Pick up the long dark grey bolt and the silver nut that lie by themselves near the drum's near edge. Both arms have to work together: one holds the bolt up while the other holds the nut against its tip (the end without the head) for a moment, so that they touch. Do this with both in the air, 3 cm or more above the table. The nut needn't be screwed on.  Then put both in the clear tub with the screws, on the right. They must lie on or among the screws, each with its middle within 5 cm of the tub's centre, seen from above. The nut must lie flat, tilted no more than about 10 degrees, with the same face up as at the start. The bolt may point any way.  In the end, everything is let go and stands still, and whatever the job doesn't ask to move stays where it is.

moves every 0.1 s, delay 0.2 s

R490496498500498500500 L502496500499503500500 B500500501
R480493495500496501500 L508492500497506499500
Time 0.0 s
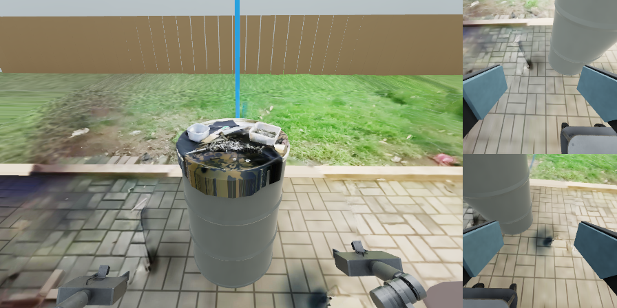C532 R601677368502567574600496502082e606638252 L399689355498568573600503500082e395641238 E500532

R467488492500492501493e511497500 L511485500495510500494
R457484491499490501493e515496503 L514481500494513500494
R451481489499488500492 L514476501494515500491
R446479488500487501494 L515474501493517501493
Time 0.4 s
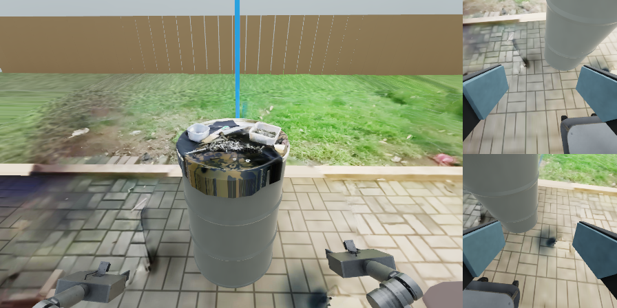C532 R591674366495568573599496510078e607638252 L402684354506573569599502488079e387639242 E500532

R445478488500487501492 L514473501493517502491
R444478488499488501494e505493518 L514474500492516502493
R443477488500488501492e508491524 L514474502493517503492
R446478488500486500494 L515473502494517503493
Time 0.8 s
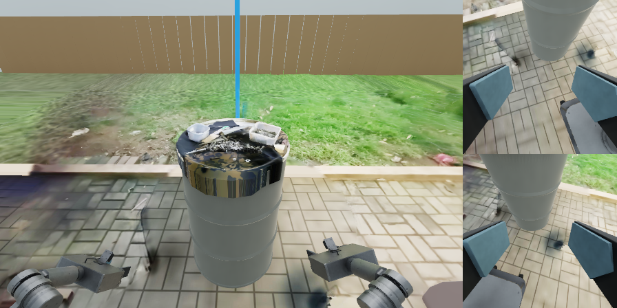C532 R568665361481569570596497529068e606637256 L408674353520581556593501464068e372632255 E500532

R446477488499487501492 L515472502493516503491
R445476488500488501494 L514473502494517503493
R444478488500487501492e492486531 L515472502495517504491
R443477487499486501494e495482536 L514473502494516505493
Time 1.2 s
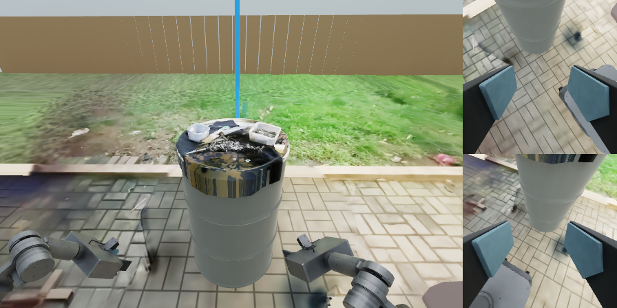C532 R546656356469570565589497546058e604633266 L413662353529587540580501440058e365622272 E500532

R446478487499487500492 L515473502495516505491
R445476489500488501493 L516473501495517505493
R443477487500487501492e480478531 L515473502495517505491
R443476487500487501494e482472535 L516472502496516506493
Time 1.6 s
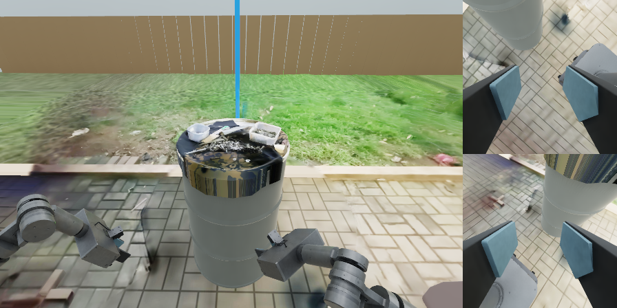C532 R522646351456570556578498563048e598627279 L418651353529593524562501422047e364610287 E500532

R446476488500487500492 L516473501497516507492
R446476488499487500494 L516473501497517506493
R450478488499488501493 L515476502497515505492
R455481489500490501495e481469522 L513479501498513505494
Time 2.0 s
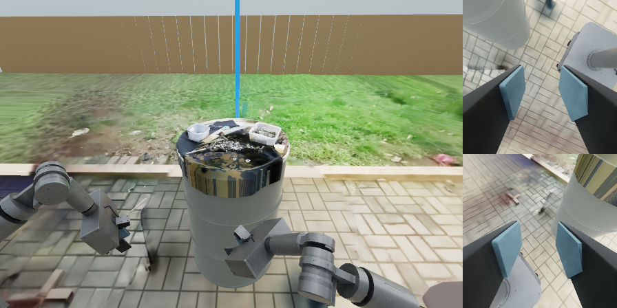C532 R498637346447571546564499577038e588617291 L423640352523597510540500409037e370598300 E500532

R466486491500492500500e489469522 L511483501499510504495
R476489495501494499500 L509488501499507503500
R487494497 L507494500500504501500
R496499497e501495503 L505498500
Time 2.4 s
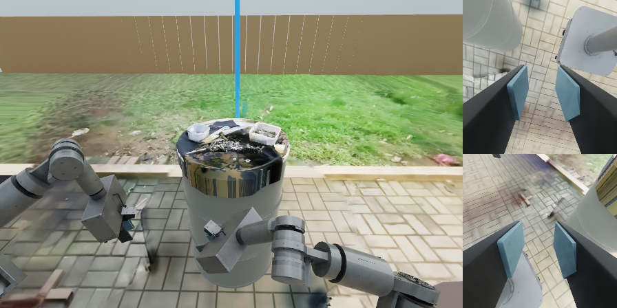C532 R481630343441571538553499585033e580605299 L426632353517598504524500403030e376589308 E500532

R498500498e503497503 L503501500
L503501500
R499499497 L504500500
R499500498 L502500500
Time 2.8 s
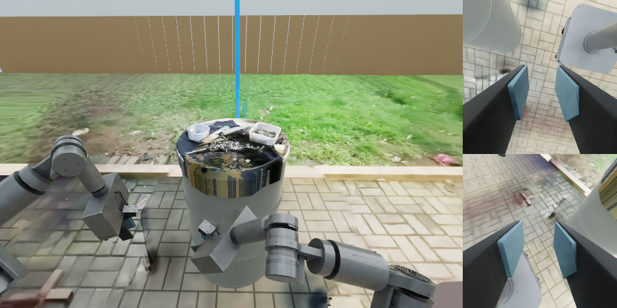C532 R479629342440571537552499586033e578603301 L427631353516599504521500402030e377588309 E500532

R499500499
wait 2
B504498501
B509495502
B513493502
B516491502
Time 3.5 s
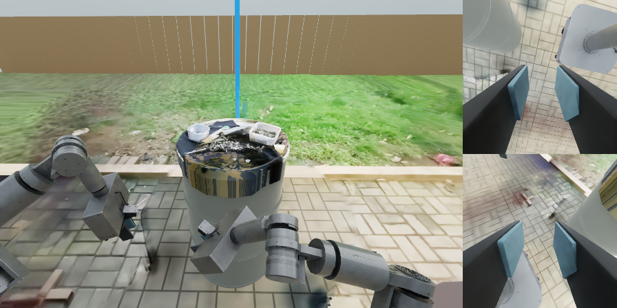C532 R479629342440571537551499586033e578603301 L428631353516599504521500402030e378588309 E500532

B517491502
B517491502
B517491503
B516491503
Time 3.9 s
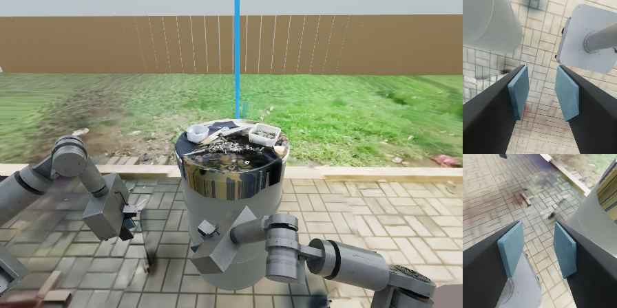C532 R479629342440571537551499586033e578603301 L428631353516599504521500402030e377588309 E500532

B516491503
B516491503
B517490503
B517490503
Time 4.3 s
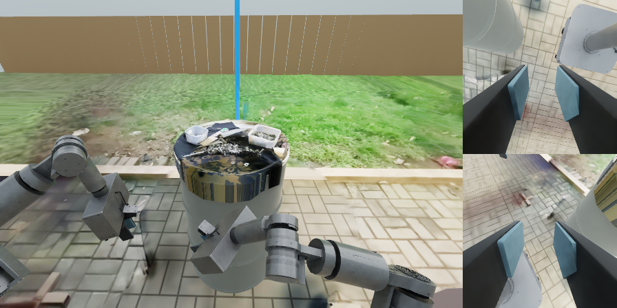C532 R479629342440571537551499586033e578603301 L428631353516599504521500402030e377588309 E500532

B517490503
B517491503
B517491503
B517491503
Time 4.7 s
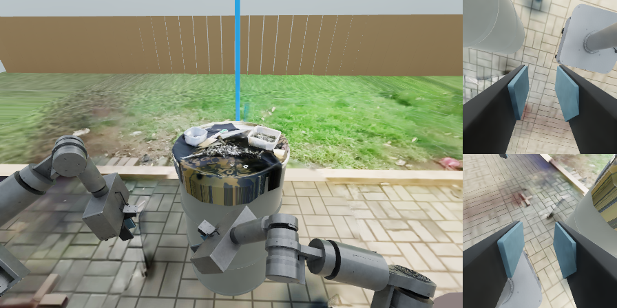C532 R479629342440571537551499586033e578603301 L428631353516599504521500402030e377588309 E500532

B517491502
B516491502
B516491503
B516490503
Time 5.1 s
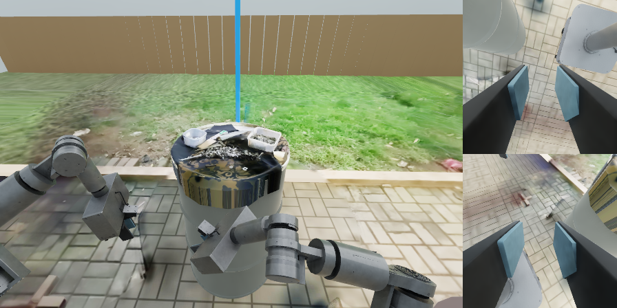C532 R479629342440571537551499586033e578603301 L428631353516599504521500402030e377588309 E500532

B517490503
B517490503
B517491503
B517491503
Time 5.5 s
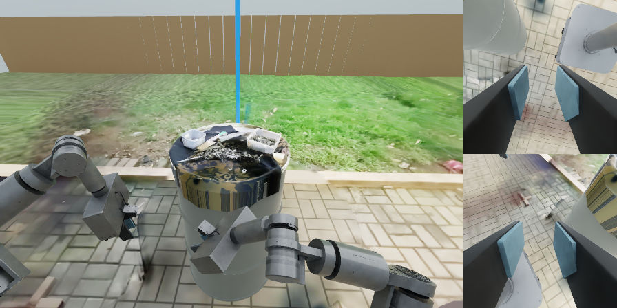C532 R479629342440571537551499586033e578603301 L428631353516599504521500402030e377588309 E500532

B517491503
B517491503
B517491502
B517491502
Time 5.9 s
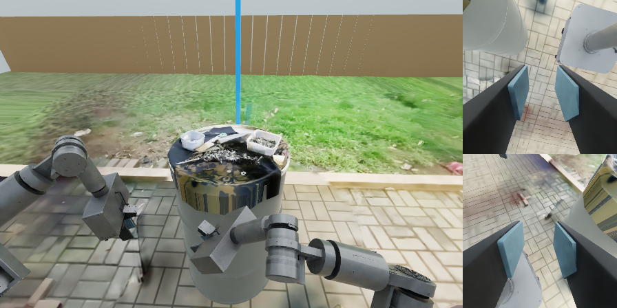C532 R479629342440571537551499586033e578603301 L428631353516599504521500402030e377588309 E500532

B516490503
B516490503
B517490503
B517491503
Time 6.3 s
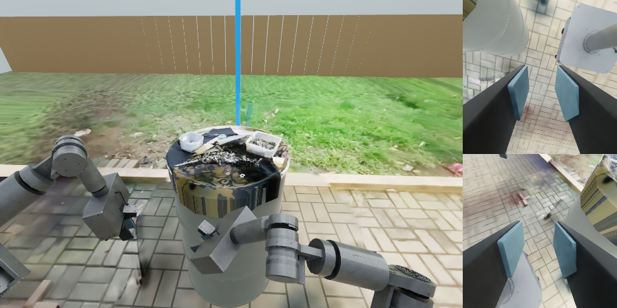C532 R479629342440571537551499586033e578603301 L428631353516599504521500402030e377588309 E500532

B517491503
B517491503
B517491502
B517491503
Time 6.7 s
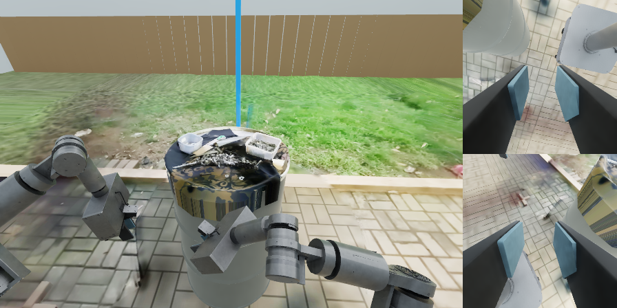C532 R479629342440571537551499586033e578603301 L428631353516599504521500402030e377588309 E500532

B517490503
B516490503
B516490503
B516491502
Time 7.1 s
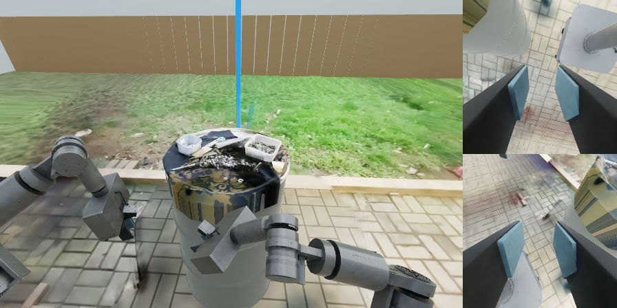C532 R479629342440571537551499586033e578603301 L428631353516599504521500402030e377588309 E500532

B517491503
B517491503
B517491503
B517491503
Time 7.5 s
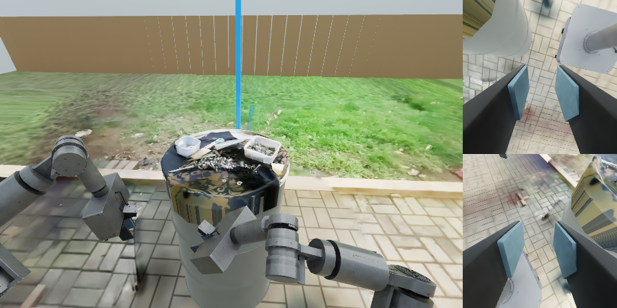C532 R479629342440571537551499586033e578603301 L428631353516599504521500402030e377588309 E500532

B517491503
B517490503
B517490503
B516490502
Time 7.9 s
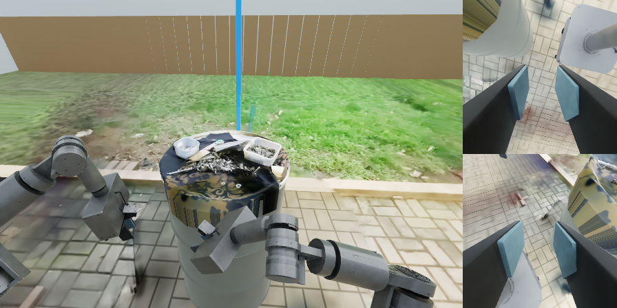C532 R479629342440571537551499586033e578603301 L428631353516599504521500402030e377588309 E500532

B516491502
B516491503
B517491503
B517491503
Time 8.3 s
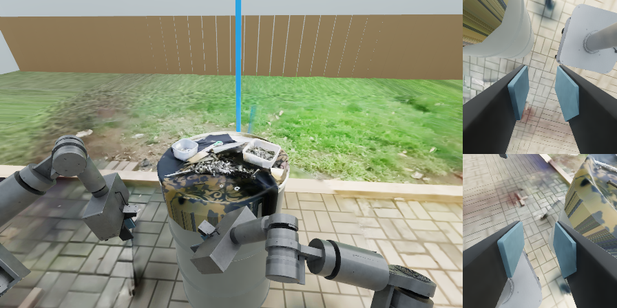C532 R479629342440571537551499586033e578603301 L428631353516599504521500402030e377588309 E500532

B517490503
B517490503
B517490503
B517491503
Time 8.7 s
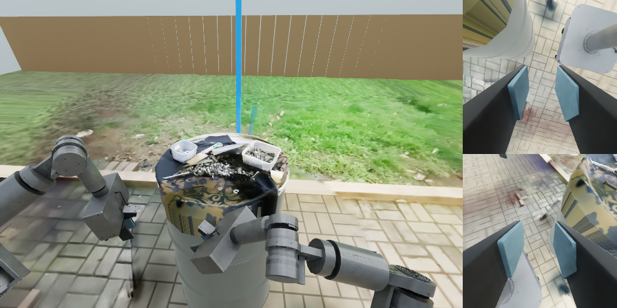C532 R479629342440571537551499586033e578603301 L428631353516599504521500402030e377588309 E500532

B517491502
B516491502
B516491503
B516491503
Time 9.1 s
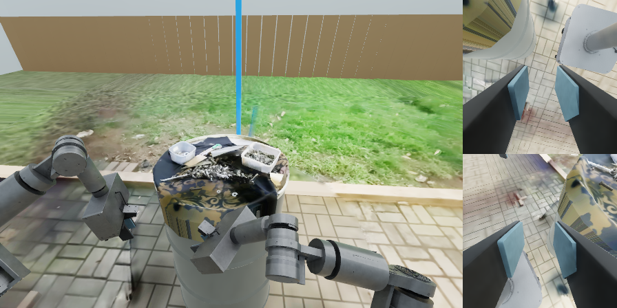C532 R479629342440571537551499586033e578603301 L428631353516599504521500402030e377588309 E500532

B517491503
B517490503
B517490503
B517490503
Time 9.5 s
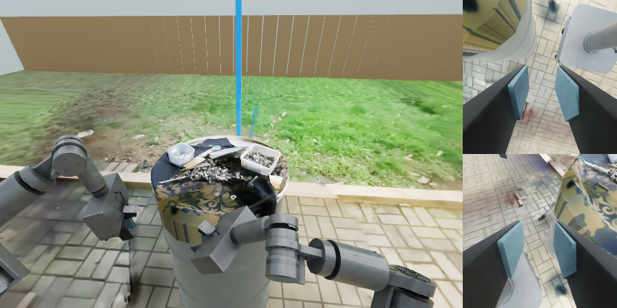C532 R479629342440571537551499586033e578603301 L428631353516599504521500402030e377588309 E500532

B517491503
B517491502
B516491502
B516491503
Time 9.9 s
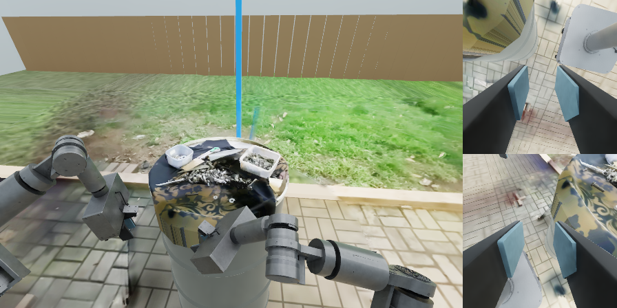C532 R479629342440571537551499586033e578603301 L428631353516599504521500402030e377588309 E500532

B516491503
B517491503
B517490503
B517490503
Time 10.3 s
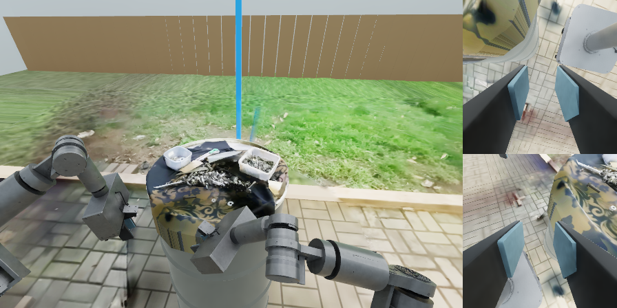C532 R479629342440571537551499586033e578603301 L428631353516599504521500402030e377588309 E500532

B517490503
B517491502
B517491502
B516491503
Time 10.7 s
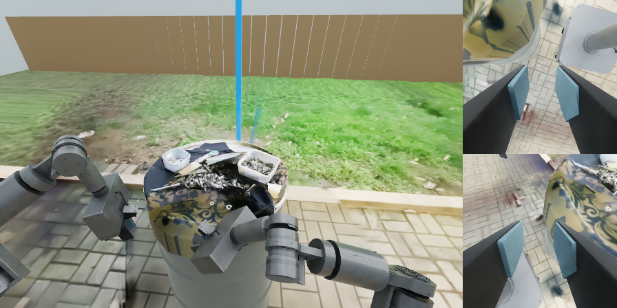C532 R479629342440571537551499586033e578603301 L428631353516599504521500402030e377588309 E500532

B516490503
B516490503
B517490503
B517491503
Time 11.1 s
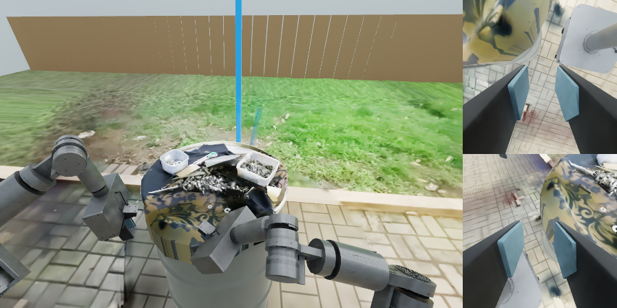C532 R479629342440571537551499586033e578603301 L428631353516599504521500402030e377588309 E500532

B517491503
B517491503
B517491502
B517491502
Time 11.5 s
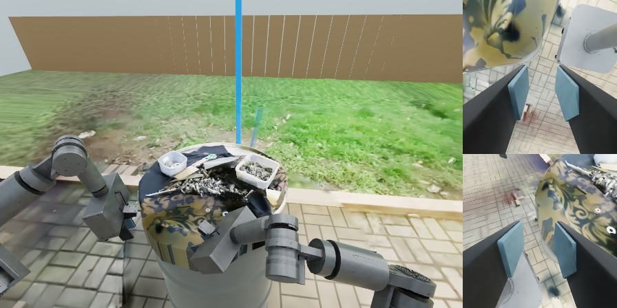C532 R479629342440571537551499586033e578603301 L428631353516599504521500402030e377588309 E500532

B516490503
B516490503
B516490503
B517491503
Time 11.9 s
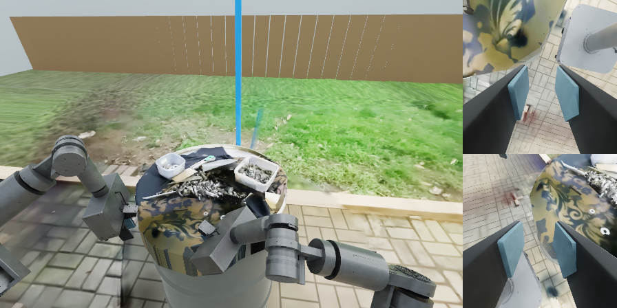C532 R479629342440571537551499586033e578603301 L428631353516599504521500402030e377588309 E500532

B517491503
B517491503
B517491503
B517491503
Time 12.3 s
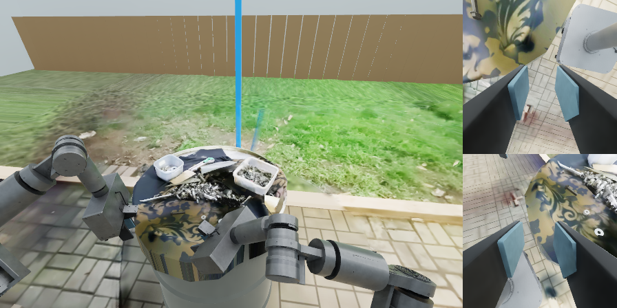C532 R479629342440571537551499586033e578603301 L428631353516599504521500402030e377588309 E500532

B517490502
B516490502
B516490503
B516491503
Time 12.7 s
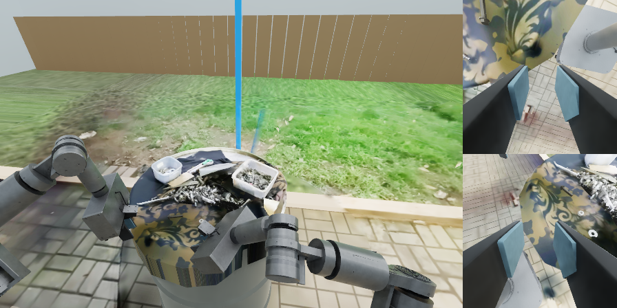C532 R479629342440571537551499586033e578603301 L428631353516599504521500402030e377588309 E500532

B517491503
B517491503
B517490503
B517490503
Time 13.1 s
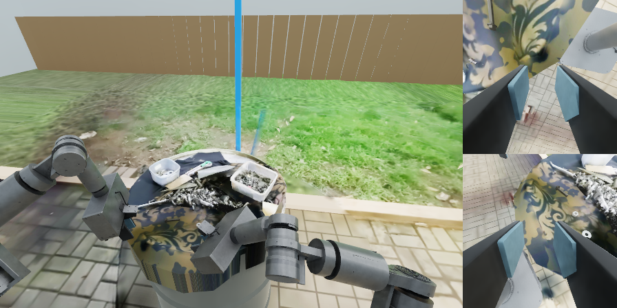C532 R479629342440571537551499586033e578603301 L428631353516599504521500402030e377588309 E500532

B517490503
B517491503
B516491502
B516491503
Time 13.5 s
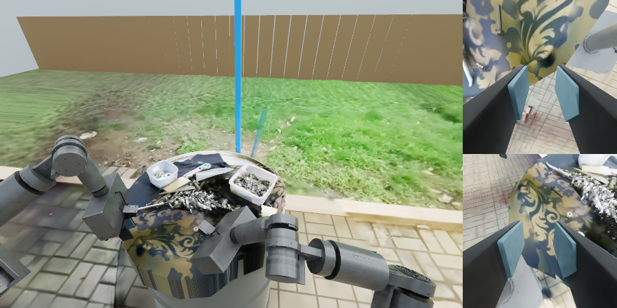C532 R479629342440571537551499586033e578603301 L428631353516599504521500402030e377588309 E500532

B516491503
B516491503
B517491503
B517490503
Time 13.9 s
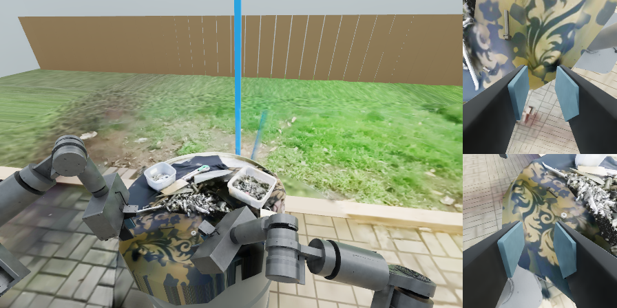C532 R479629342440571537551499586033e578603301 L428631353516599504521500402030e377588309 E500532

B517490502
B517490502
B517490503
B517491503
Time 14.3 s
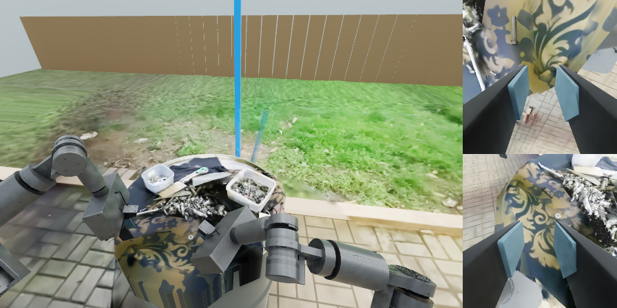C532 R479629342440571537551499586033e578603301 L428631353516599504521500402030e377588309 E500532

B516491503
B516491503
B516491503
B517490503
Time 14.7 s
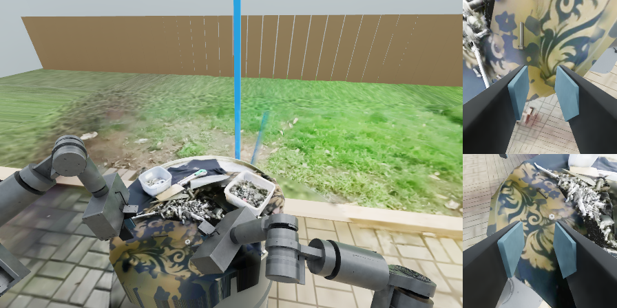C532 R479629342440571537551499586033e578603301 L428631353516599504521500402030e377588309 E500532

B517490503
B517490503
B517491502
B512493502
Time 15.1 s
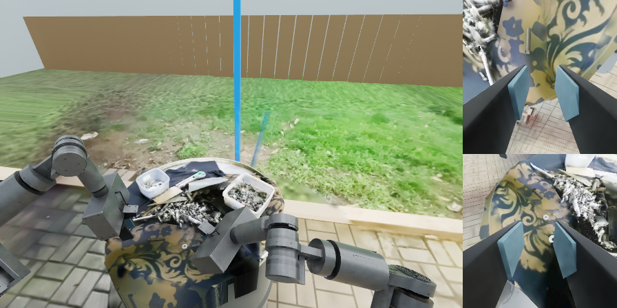C532 R479629342440571537551499586033e578603301 L428631353516599504521500402030e377588309 E500532

B508496501
hold
hold
hold
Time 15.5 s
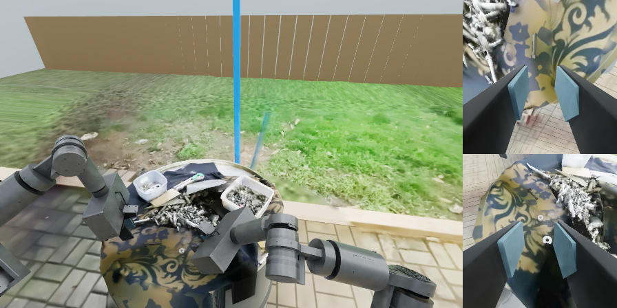C532 R479629342440571537551499586033e578603301 L428631353516599504521500402030e378588309 E500532

hold
L504505502499501502500
L507510505499501504500
L511518508499502507500
L515525511498503510500
L516527509498504509500
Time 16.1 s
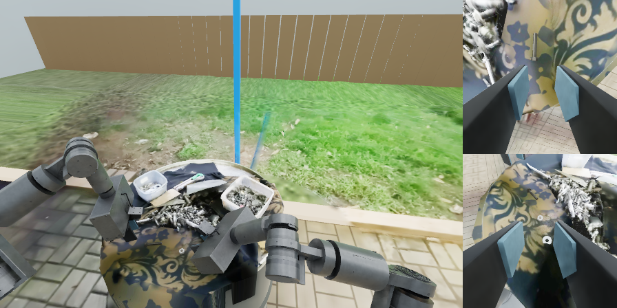C532 R479629342440571537551499586033e578603301 L430634354512599502520499402030e382588310 E500532

L516528507498503508500
L510520504499501505500
L506511501e513512497
L501505500e508511497
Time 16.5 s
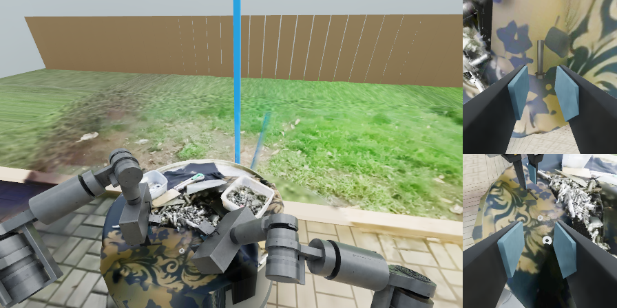C532 R479629342440571537551499586033e578603301 L436645358499600499516499401030e394588313 E500532

L502501499
hold
hold
hold
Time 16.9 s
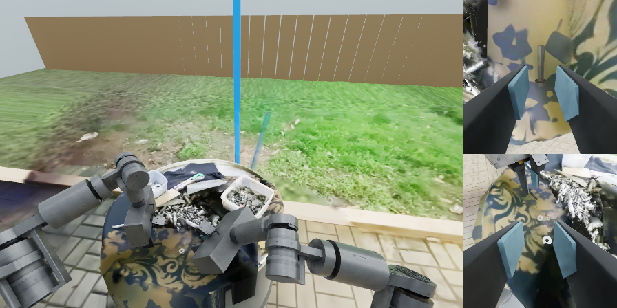C532 R479629342440571537551499586033e578603301 L437647358499600499516500401030e398591312 E500532

hold
L501505501
L501510501
L502511501
L502511501
L502508500e505509496
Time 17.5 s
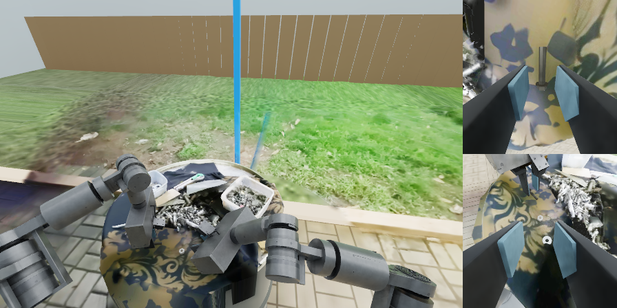C532 R479629342440571537551499586033e578603301 L437650359499600499516500401030e398592312 E500532

L502505500e505509496
L502502500501500500471
L500500499501500500471
L499500499500500500487
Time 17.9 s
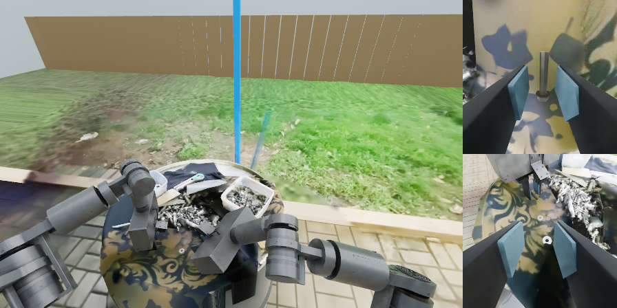C532 R479629342440571537551499586033e578603301 L438653359499600500516500401022e400594311 E500532

L500500500500500500494
L500500500500500500494
L500500500500500500494
R494505504500499501500 L500493500
R488509508501498502500 L500485500
R480518513502497504500 L501485501501503493494
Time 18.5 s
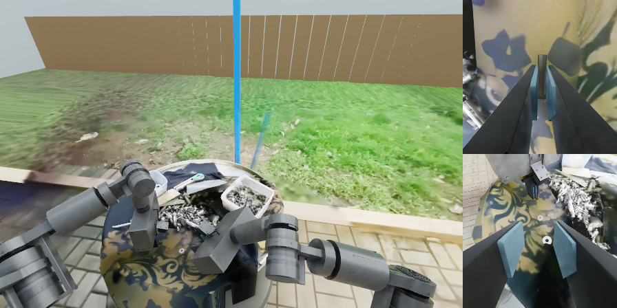C532 R478629342440571537551499586033e578603301 L439652359499600500515500401007e400594311 E500532

R472524517502495505500e493491503 L503487501502507486494
R473529517502496504500e490487505 L502488501501508483494
R476531518503496503500 L501488501501508481494
R484522511501498502500 L501488501501508480494
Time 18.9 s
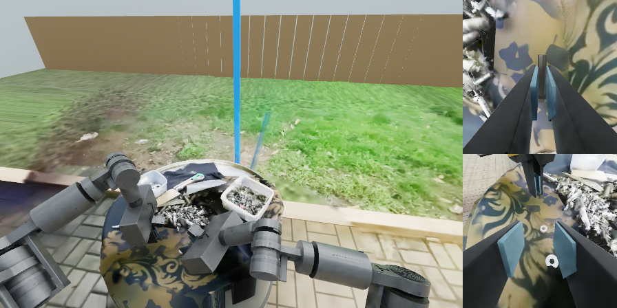C532 R468637348433565534546501589033e575602300 L440646359513599501508500400007e394594310 E500532

R492513505 L502488501500508481494
R496507501e498489506 L503487501499508481494
R499502500e503485510 L503487501498508480494
R502500503 L504487502498509480494
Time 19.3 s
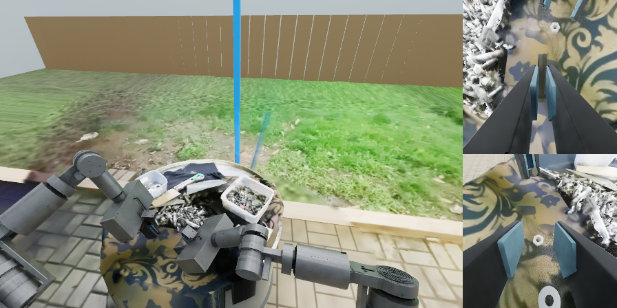C532 R462646352430563534544501590033e570600299 L441641359542591497494500400007e386596307 E500532

L505487502497509481494
L506489502496507483494
Re502489507 L506490502497506485494
Re502487508 L505492501498505488494
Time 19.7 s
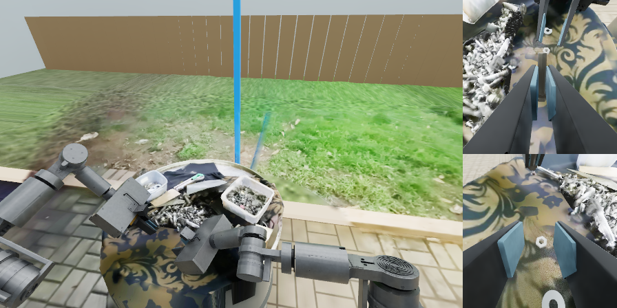C532 R461646352430563534543500590033e570597302 L443636359565575487481499402007e384593308 E500532

L503494501498503492494
L502496501499502496494
L501499501
hold
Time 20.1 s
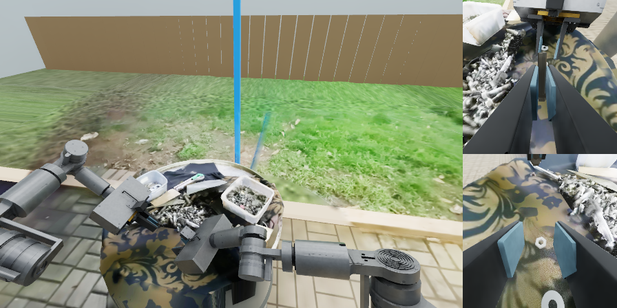C532 R461645352430563534543500590033e570594303 L444633360575563480474500403007e387586312 E500532

hold
hold
hold
hold
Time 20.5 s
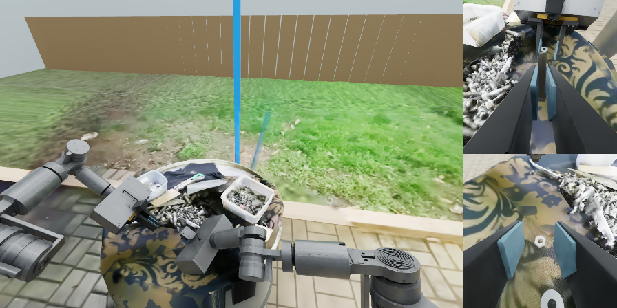C532 R462646352430563534543500590033e570594303 L444633360575562479474500404007e388585312 E500532

R499504501
R498507502501500499500
R497508502
R496508502
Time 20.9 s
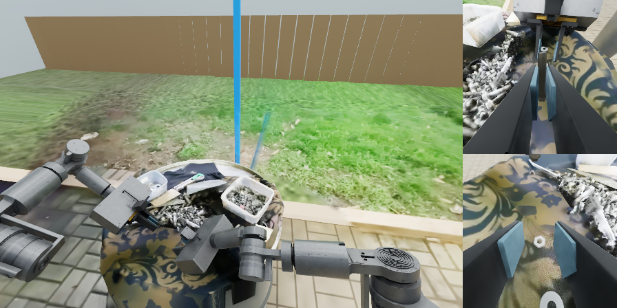C532 R462647353431563534544500590033e570594303 L444633360575562479474500404007e388585312 E500532

R497506501e494492502
R498504500e497490504
R500502501500499499467
R500500501500500500467
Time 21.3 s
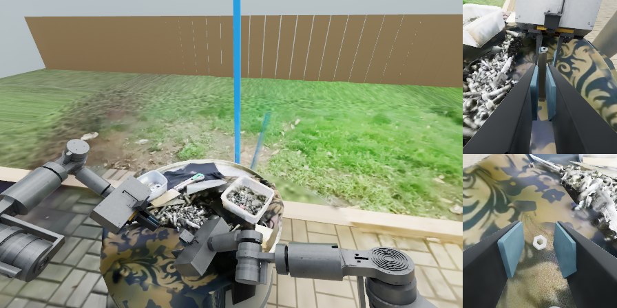C532 R460650353430563534543499590033e567593303 L445633360575562479474500404007e388585312 E500532

R500500501501500500483
R500500500500500500486
R500500500500500500486
R500500500500500500486
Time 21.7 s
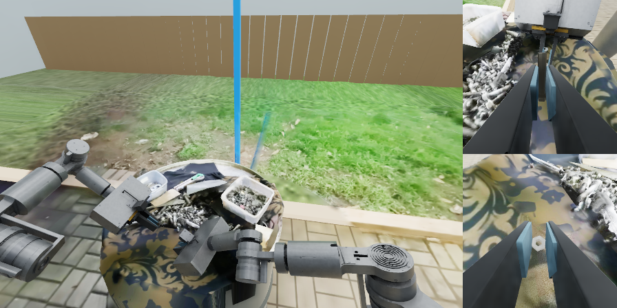C532 R460650353431563534543499590014e567591303 L445633360575562479474500404007e388585312 E500532

R501493500
R501487499
R500478501504499508490
R500471501507499515490
